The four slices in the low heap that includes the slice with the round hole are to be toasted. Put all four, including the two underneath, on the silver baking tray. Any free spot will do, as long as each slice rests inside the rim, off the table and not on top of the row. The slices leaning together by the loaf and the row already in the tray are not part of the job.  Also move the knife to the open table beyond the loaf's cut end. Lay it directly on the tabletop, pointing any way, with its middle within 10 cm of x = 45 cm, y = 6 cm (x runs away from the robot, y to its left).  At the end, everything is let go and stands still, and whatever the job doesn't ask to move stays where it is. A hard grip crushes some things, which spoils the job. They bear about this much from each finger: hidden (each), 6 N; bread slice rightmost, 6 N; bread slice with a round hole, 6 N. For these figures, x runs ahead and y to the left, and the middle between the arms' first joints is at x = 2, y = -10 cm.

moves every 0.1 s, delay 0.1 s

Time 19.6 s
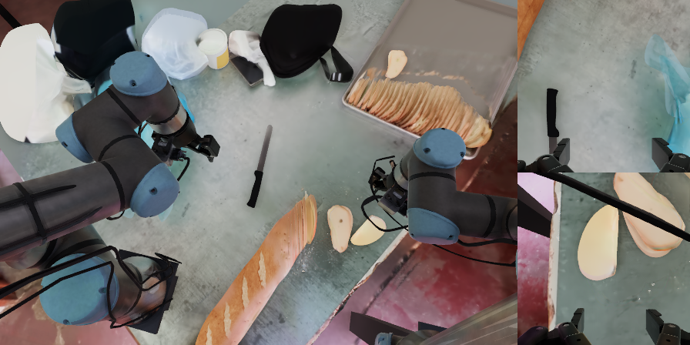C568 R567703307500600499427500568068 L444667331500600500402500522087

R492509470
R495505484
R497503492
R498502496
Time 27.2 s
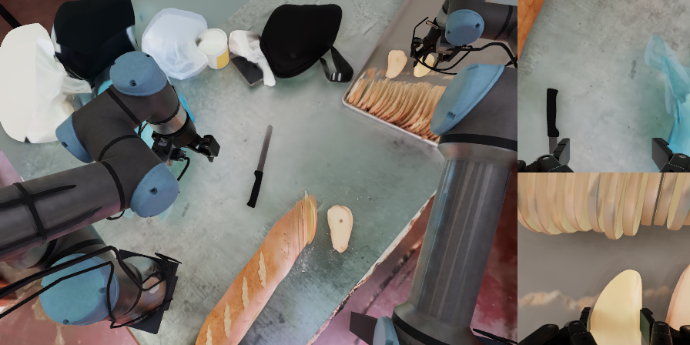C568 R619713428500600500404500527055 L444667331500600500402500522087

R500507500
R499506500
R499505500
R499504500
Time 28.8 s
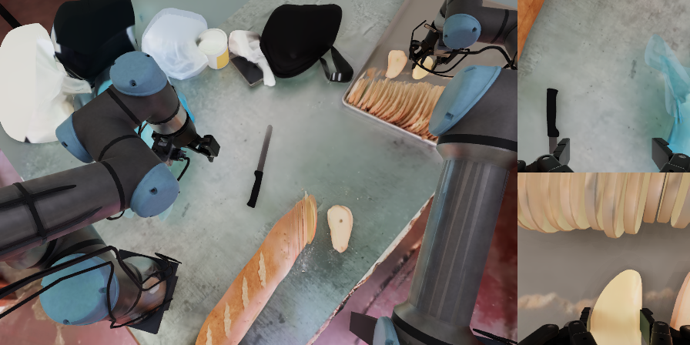C568 R618716428500600500404500527059 L444667331500600500402500522087

R500486499500500500506
R500474498
R497449492
R494429487
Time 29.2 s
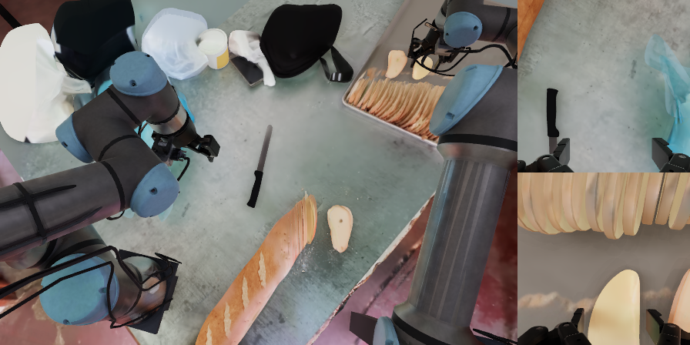C568 R618713428500600500404500527069 L444667331500600500402500522087

R480430466500499500500
R466437446500497500500
R452457428500496501505
R442473416500495500505
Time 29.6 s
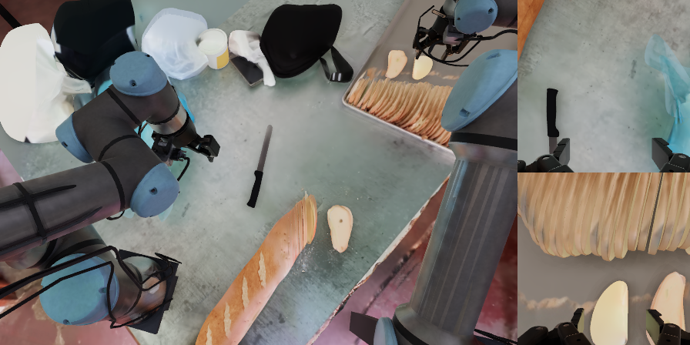C568 R615698421500600499404500527069 L444667331500600500402500522087

R437485408500494500505
R434493403501494500505
R433496401501494500500
R433498401501494500500
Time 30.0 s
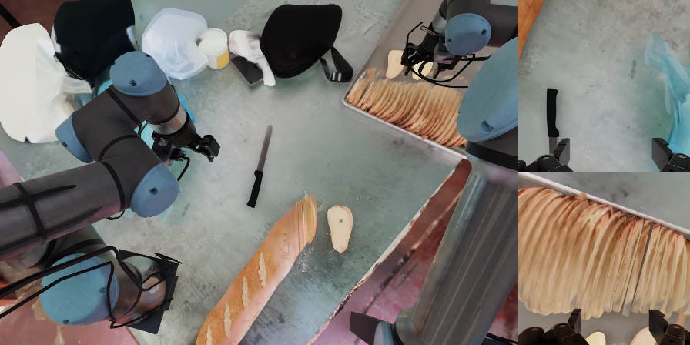C568 R601693400500600499403500522074 L444667331500600500402500522087

R433499400501494500500
R432499401500494500500
R433500401500494500500
R433500401500494500500
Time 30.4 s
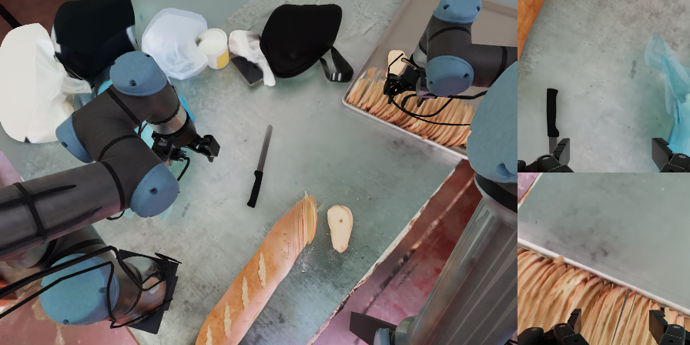C568 R585692376500600499402500517074 L444667331500600500402500522087

R433501401500494500500
R433503401501494500500
R433508401501495500500
R434513402501495500500
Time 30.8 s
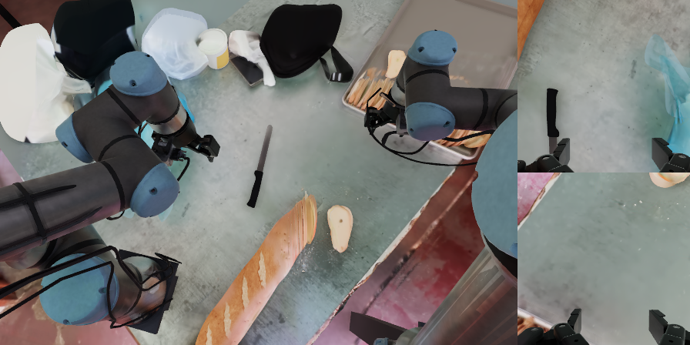C568 R569693352500600499401500513074 L444667331500600500402500522087

R435520403501496500500
R435526404500496500500
R437530407500496500500
R439533409500496500500
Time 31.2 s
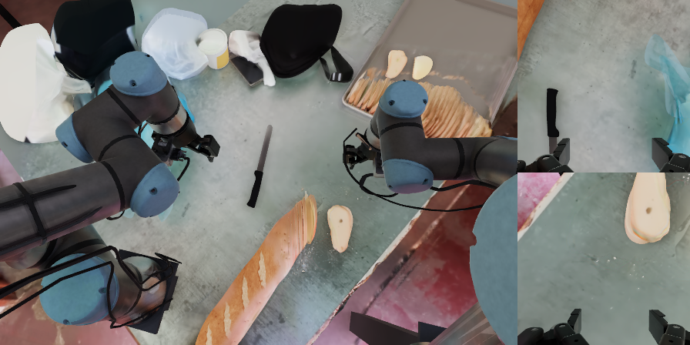C568 R553697328500600500400500509074 L444667331500600500402500522087

R448529423
R457525435
R471518455
R482512472
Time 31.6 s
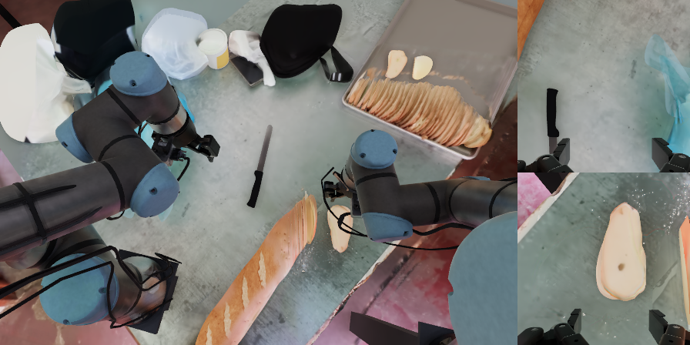C568 R540704309500600500400500506074 L444667331500600500402500522087

R490507484
R495504492
R497502496
R499501498
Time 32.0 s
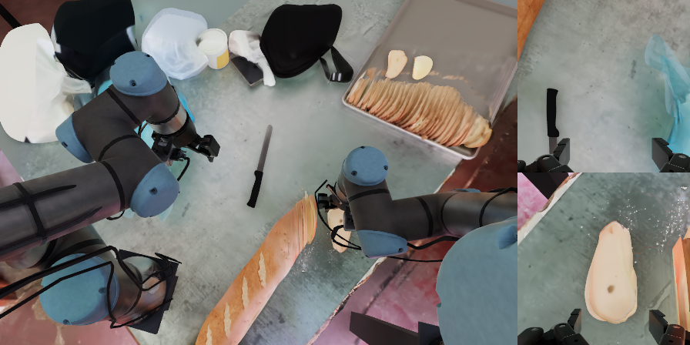C568 R537706304500600500400500506074 L444667331500600500402500522087

R499501500
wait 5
R500501492
R499503483
R499508474
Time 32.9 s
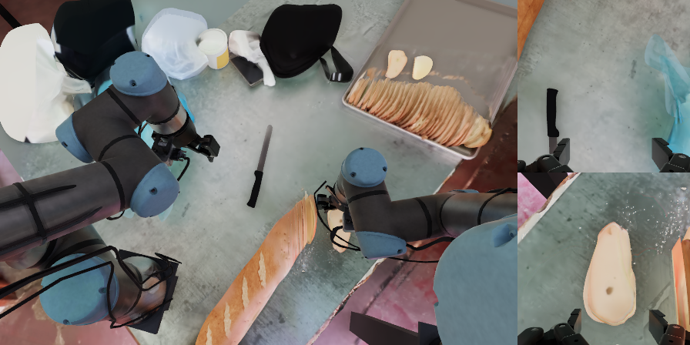C568 R537706303500600500400500506074 L444667331500600500402500522087

R498511468
R498516472
R499521476
R499522481
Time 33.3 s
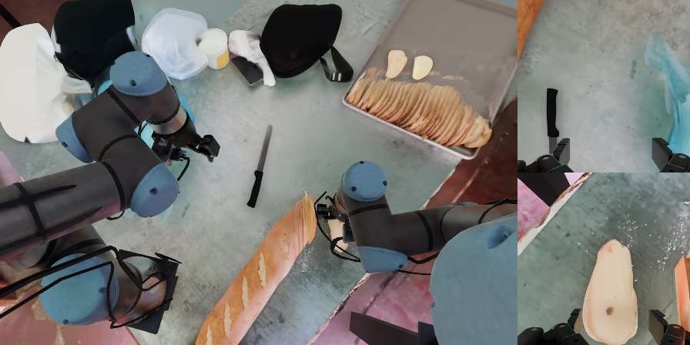C568 R536709297500600500400500506074 L444667331500600500402500522087

R499521483
R499516488
R500510491
R500506495500500500483
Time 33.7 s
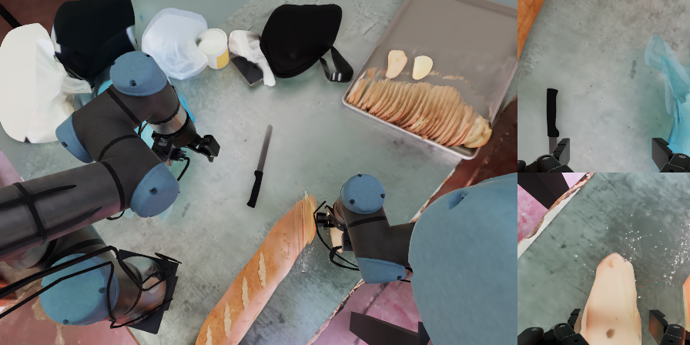C568 R536714293500600500400500506074 L444667331500600500402500522087

R500503497500500500483
R500501498500500500483
R500501498
R500500498500500500493
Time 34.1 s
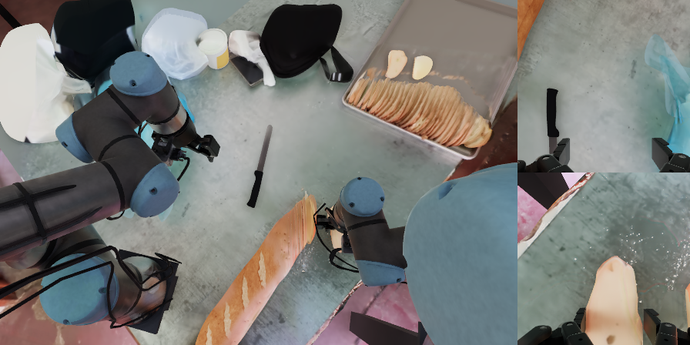C568 R536715293500600500400500506060 L444667331500600500402500522087

hold
hold
hold
hold
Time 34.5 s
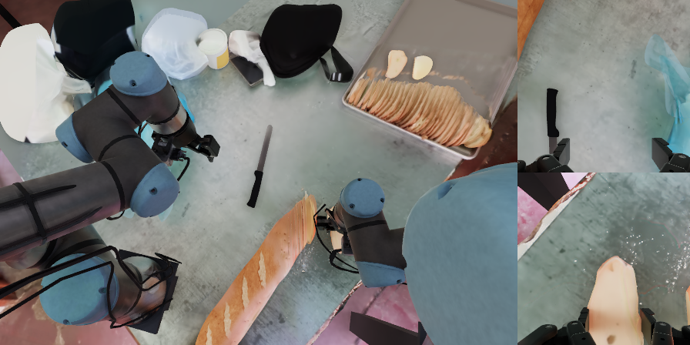C568 R536715292500600500400500506057 L444667331500600500402500522087

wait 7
R500490500
R500479500
R500470500
R500463500
R500470499
R500479499
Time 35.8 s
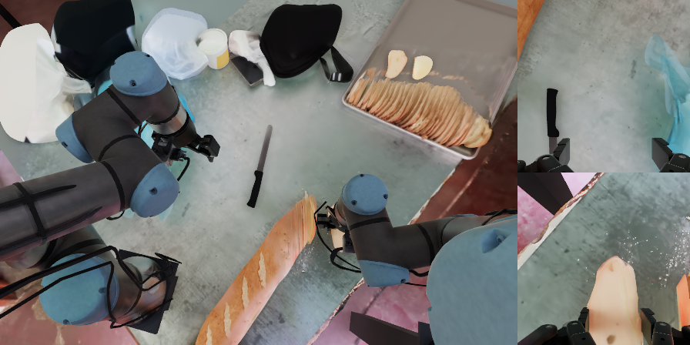C568 R536708292500600500400500506057 L444667331500600500402500522087

R500488499
R500494499
R500497499
hold
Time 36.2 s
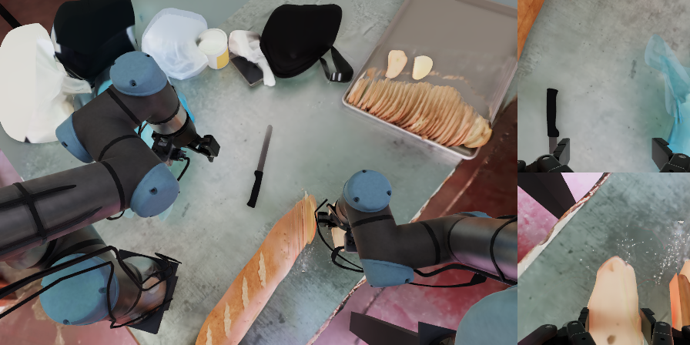C568 R536704292500600500400500506057 L444667331500600500402500522087

hold
hold
hold
hold
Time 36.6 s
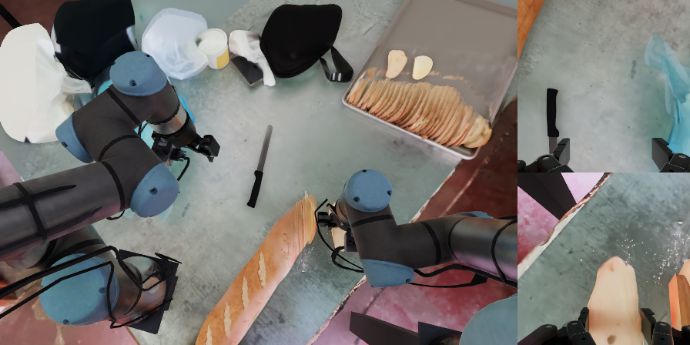C568 R536704292500600500400500506057 L444667331500600500402500522087

R508497509
R515494518500501500500
R531486538500502500500
R544479554500503500500
R556473569500504500500
R564469578500504500500
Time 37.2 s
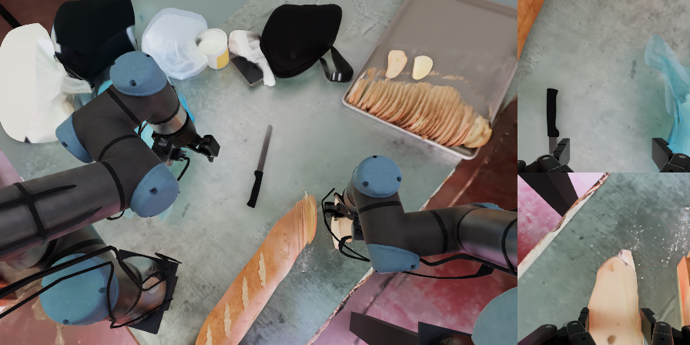C568 R542701299500600500400500507057 L444667331500600500402500522087

R570470584500504500500
R574472587500504500500
R576478590500505500500
R577485590500505500500
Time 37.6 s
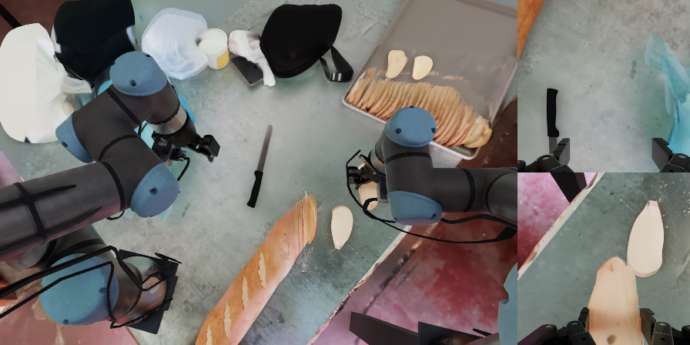C568 R557694319500600500401500510057 L444667331500600500402500522087

R578491591500505500500
R578496591500505500500
R578499591500505500500
R578500592500505500500
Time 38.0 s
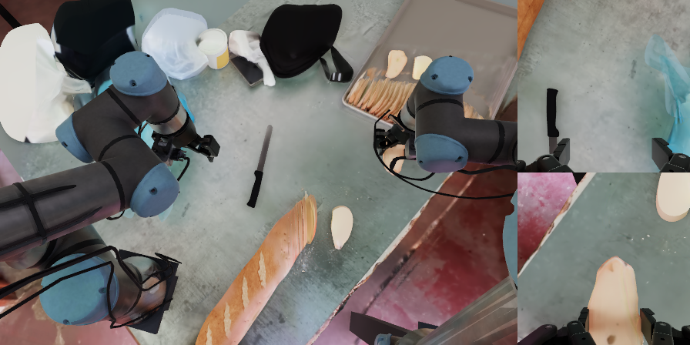C568 R575691342500600500401500515057 L444667331500600500402500522087

R578501592500505500500
R578502592500505500500
R578502592500506500500
R578502591500506500500
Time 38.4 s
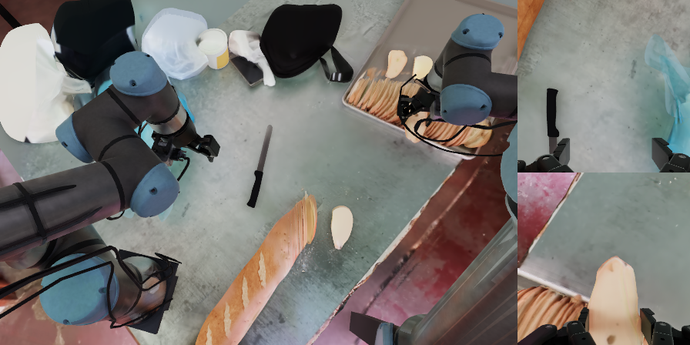C568 R593691364500600500402500519057 L444667331500600500402500522087

R578502591500506500500
R578502591499505500500
R578502591499505501500
R577502590499505501500
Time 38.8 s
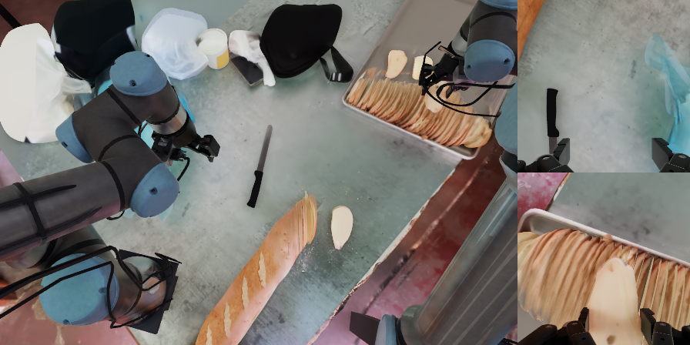C568 R611691387500600500403500524057 L444667331500600500402500522087

R573503585500504500500
R568503580
R561512571
R555520564
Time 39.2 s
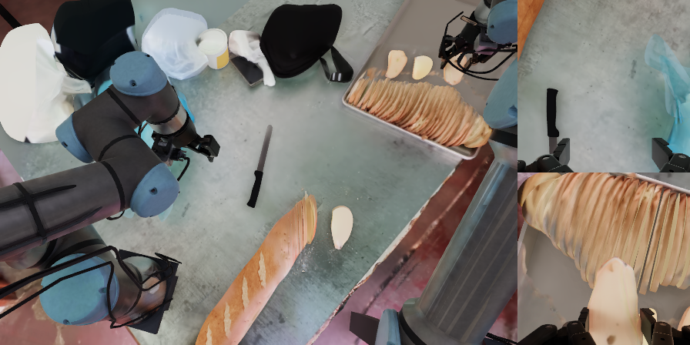C568 R626691406500600500404500527057 L444667331500600500402500522087

R541540545
R528556528
R516562514
R509562505
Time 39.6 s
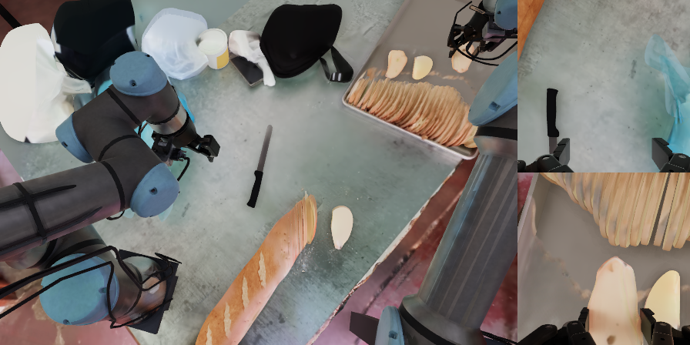C568 R638698421500600500404500527057 L444667331500600500402500522087

R505554503
R504547501
R503534500
R503523500
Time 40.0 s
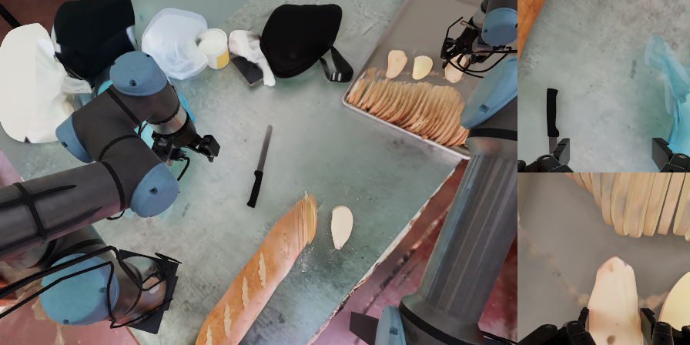C568 R639711422500600500404500527057 L444667331500600500402500522087

R503514500
R503508500
R502505500
R502503500
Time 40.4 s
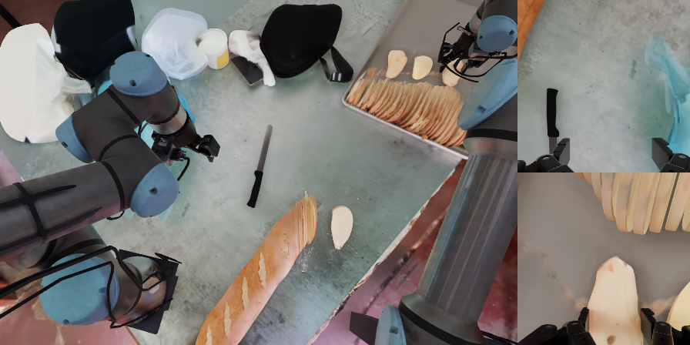C568 R639715422500600500404500527057 L444667331500600500402500522087

R502503500
R502502500
hold
hold
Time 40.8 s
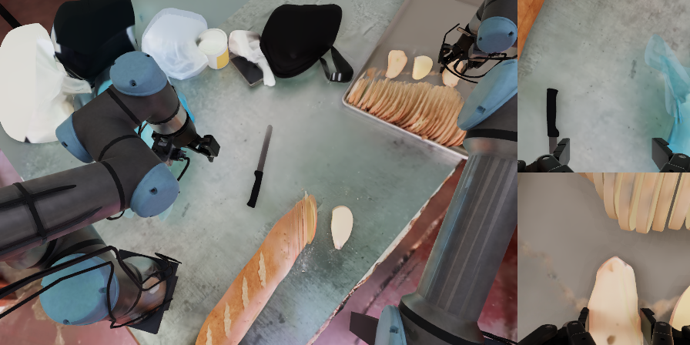C568 R640716422500600500404500527057 L444667331500600500402500522087

hold
hold
hold
R499499500500500501514
R499499500500500501514
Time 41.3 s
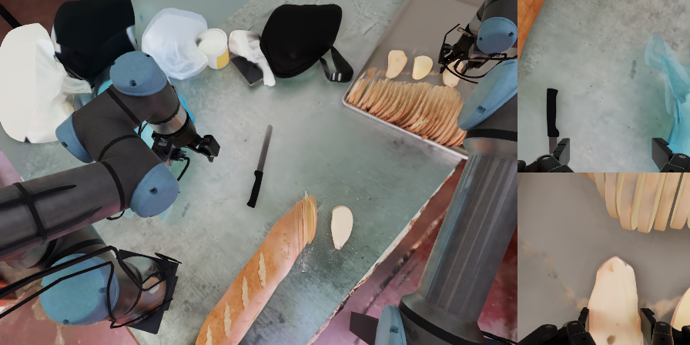C568 R640716422500600500404500527057 L444667331500600500402500522087

R499499500500500501514
R499499499499500500514
R499488498499500500505
R499477497
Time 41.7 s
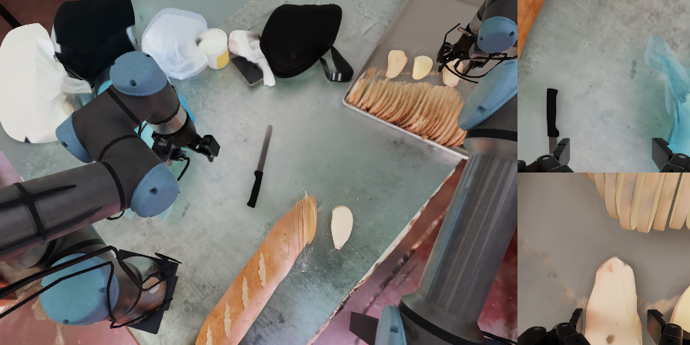C568 R640716422500600500404500527071 L444667331500600500402500522087

R497453493
R495431491
R480429473
R465433457500499500500
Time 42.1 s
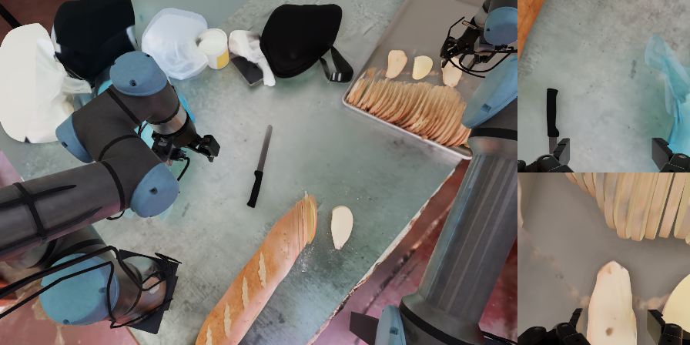C568 R640707420499600499404500527071 L444667331500600500402500522087

R449451440
R437468429501498499500
R430482422501497499500
R426490418501497499500
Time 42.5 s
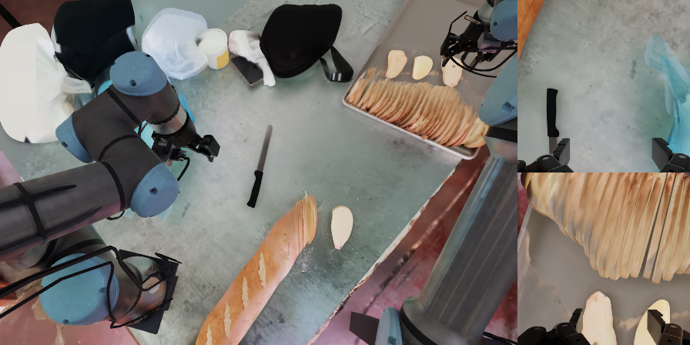C568 R629694408499600499404500527071 L444667331500600500402500522087

R424495416501497499500
R424496415501497500500
R424497414
R424498414501497500500
